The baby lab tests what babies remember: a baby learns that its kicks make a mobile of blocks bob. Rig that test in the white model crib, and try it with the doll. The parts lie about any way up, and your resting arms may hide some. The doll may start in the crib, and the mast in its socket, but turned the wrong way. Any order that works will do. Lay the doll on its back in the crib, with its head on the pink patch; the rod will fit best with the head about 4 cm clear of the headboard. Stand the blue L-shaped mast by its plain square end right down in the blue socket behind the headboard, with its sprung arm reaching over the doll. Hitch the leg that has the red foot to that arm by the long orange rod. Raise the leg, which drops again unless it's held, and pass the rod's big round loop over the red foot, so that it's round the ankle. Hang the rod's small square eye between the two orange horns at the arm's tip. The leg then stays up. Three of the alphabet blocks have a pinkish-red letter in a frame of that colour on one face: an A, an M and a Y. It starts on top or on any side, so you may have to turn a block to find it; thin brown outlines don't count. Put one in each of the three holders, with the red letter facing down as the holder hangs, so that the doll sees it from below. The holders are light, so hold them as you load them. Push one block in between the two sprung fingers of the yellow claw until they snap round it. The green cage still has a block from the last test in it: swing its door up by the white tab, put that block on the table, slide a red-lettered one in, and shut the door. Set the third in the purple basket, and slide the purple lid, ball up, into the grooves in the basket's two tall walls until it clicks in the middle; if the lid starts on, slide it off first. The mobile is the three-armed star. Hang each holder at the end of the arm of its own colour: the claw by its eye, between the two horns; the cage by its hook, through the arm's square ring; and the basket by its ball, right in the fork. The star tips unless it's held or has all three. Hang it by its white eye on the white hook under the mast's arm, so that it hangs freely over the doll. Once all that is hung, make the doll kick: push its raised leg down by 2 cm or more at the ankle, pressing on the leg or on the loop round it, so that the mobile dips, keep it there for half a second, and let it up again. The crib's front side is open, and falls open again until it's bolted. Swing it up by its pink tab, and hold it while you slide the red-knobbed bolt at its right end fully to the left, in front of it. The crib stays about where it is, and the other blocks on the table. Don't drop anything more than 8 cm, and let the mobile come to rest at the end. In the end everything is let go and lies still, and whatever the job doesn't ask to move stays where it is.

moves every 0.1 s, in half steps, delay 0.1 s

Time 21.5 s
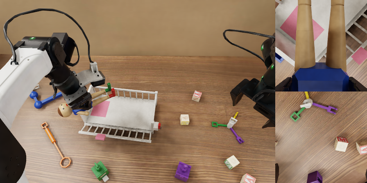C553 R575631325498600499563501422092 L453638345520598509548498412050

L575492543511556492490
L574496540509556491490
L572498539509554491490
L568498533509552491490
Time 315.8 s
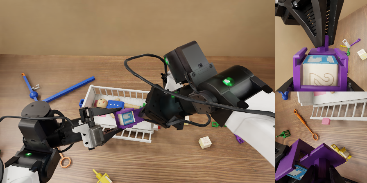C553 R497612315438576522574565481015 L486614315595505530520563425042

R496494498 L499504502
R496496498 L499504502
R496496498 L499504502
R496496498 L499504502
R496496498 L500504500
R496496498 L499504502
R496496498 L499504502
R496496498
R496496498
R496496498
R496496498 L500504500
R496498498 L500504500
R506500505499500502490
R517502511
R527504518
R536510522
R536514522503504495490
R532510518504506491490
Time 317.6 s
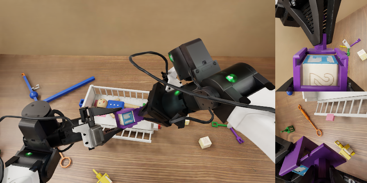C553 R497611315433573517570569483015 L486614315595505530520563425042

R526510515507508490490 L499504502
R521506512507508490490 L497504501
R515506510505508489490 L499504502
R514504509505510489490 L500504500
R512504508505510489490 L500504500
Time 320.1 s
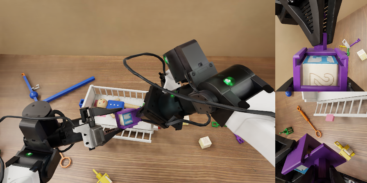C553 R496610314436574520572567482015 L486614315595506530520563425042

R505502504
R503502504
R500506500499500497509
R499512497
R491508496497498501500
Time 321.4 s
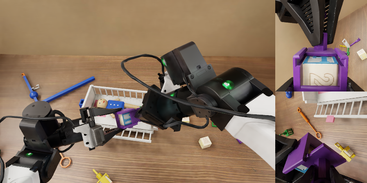C553 R494610313437574522572567482016 L486614315595506530520563425042

R477498489496496505500
R478498490496494505500
R478498490496494505500
R478498490496494505500
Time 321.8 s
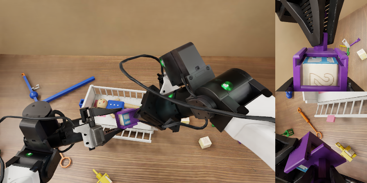C553 R494610313437574522572567482016 L486614315595506530520563425042

R480498490496494503500
R484500492496494503500
R487500494496496503500
R491500496496496503500
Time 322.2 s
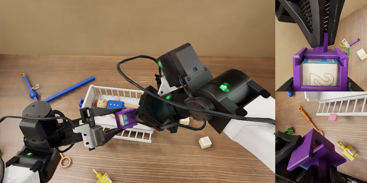C553 R493610312436574522572567482016 L486614315595506530520563425042

R491502496
R491500496
R491502496
R493502497
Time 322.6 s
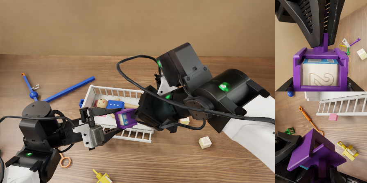C553 R492610312436574521572567482016 L486614315595506531520563425042

R495502496
R497502496
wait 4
R495500496
R490498493499500497500
R492500494
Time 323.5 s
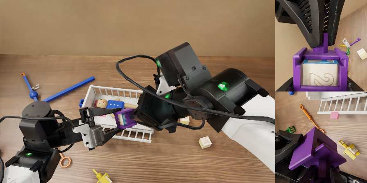C553 R491610312436574520572567483016 L486614316595506531520563425042

R492500494
R497500496
R497500496
R497500496
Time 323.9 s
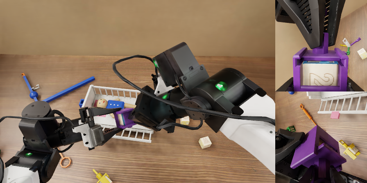C553 R491609312436574520572567483016 L486614316595506531520563425042

hold
hold
hold
hold
hold
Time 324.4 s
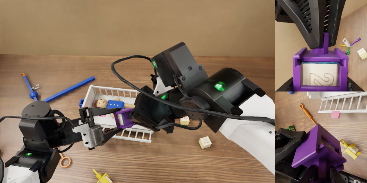C553 R490609311436574520572567482016 L486614316595506531520563425042

hold
R499500497
R495498493
R495498496
R497500496
hold
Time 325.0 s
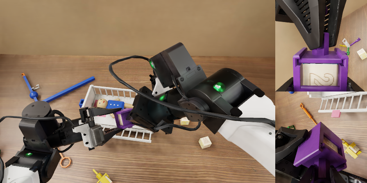C553 R490609311436574520572567482016 L486614315595506531520563425042

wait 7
R501500498
R499498497
hold
hold
hold
hold
R501498498500500500514
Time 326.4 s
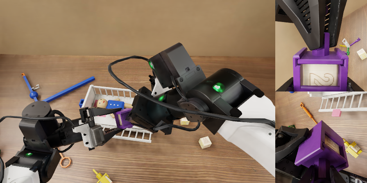C553 R489609310436574520572567482016 L486614315595506530520563425042

R501498498500500500510
R507500508
R515502519504508495500
R515502519504508495500
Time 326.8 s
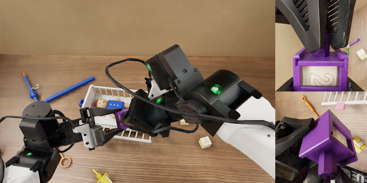C553 R487608308434573516571568483026 L486614315595506530520563425042

R514502518504508495500
R513502515504506495500
R512500512504506497500
R507500508
R510490507
R513480504504502502500
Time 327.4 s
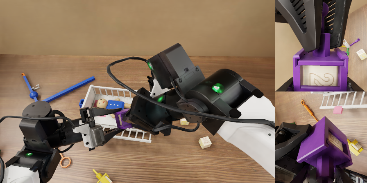C553 R489608310436574519572567482026 L486614315595506530520563425042

R515472501
R518472495
R518468491
R519464489505496503500
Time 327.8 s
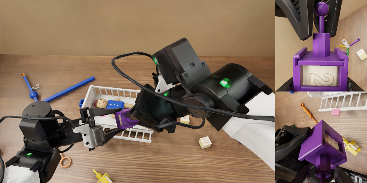C553 R492606310437575520572566480026 L486614315595506530520563425042

R520464487507496503500
R518464486506496505500
R516470486505496504500
R512474484503494504500
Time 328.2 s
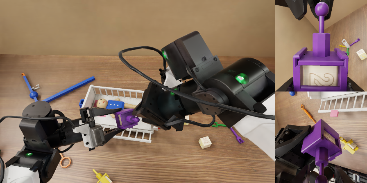C553 R496602310437575522572566480026 L486614315595506530520563425042

R511478483500494504500
R510478485500494504500
R504480487502494505500
R499482488502492505500
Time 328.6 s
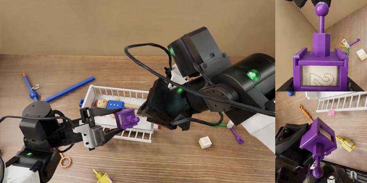C553 R498601309438576521573565480026 L486614315595506530520563425042

R495486487502492505500
R494488488501494507500
R494492488499494506500
R494492488499494506500
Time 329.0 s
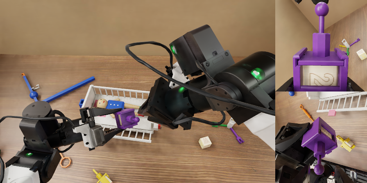C553 R498600309438575521573566481026 L486614315595506530520563425042

R496492489500496504500
R497494492
R500498496
hold
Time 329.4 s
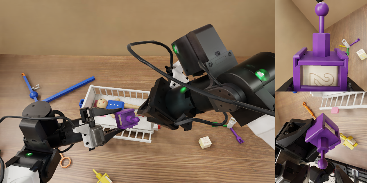C553 R498598308436574520572567482026 L486614315595506530520563425042

R498504499
R500504500
R500504500
R500504500
R500504500
R500504500
R500504500
R500504500
R500504500
R502504501
R502504501
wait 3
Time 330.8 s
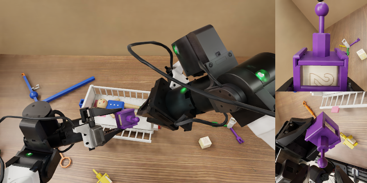C553 R498599307436574519572567482026 L486614315595506530520563425042

hold
L491502509496496500490
L482504518493490501490
L466510533486480502490
L455516543481472502490
L444520551478464500490
L438524554474462499490
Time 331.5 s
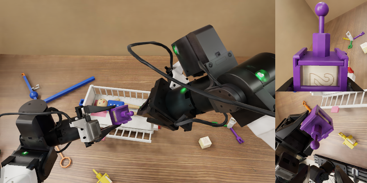C553 R498599307436574519572567482026 L480617321590510542529556423042

L433528552471460499490
L429532550470458499490
L426534546470456499490
L423536545470456499490
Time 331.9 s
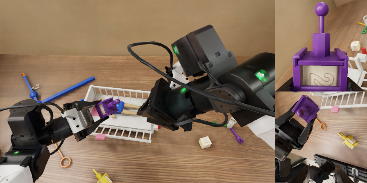C553 R498599307436574519572567482026 L468622328579518558546544423042

L419536539470456497490
L418536536470456497490
L418538527470458497490
L415538523470458497490
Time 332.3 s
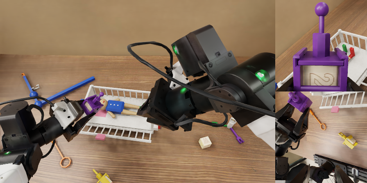C553 R498599307436574519572567482026 L455628333564529572564532430042

L414538516471456495490
L414538512473456496490
L415538505471456495490
L415540501471458495490
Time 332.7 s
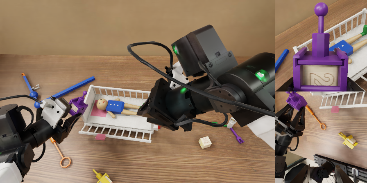C553 R498599307436574519572567482026 L442635334546540579580520443042

L413538496472458493490
L414538489474456494490
L417538482474456494490
L419538479472456493490
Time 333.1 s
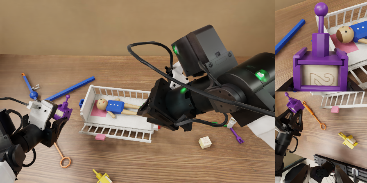C553 R498599307436574519572567482026 L427642332526553581593509464042

L420538472472456493490
L421536471474458494490
L424536463474458494490
L427536458472458493490
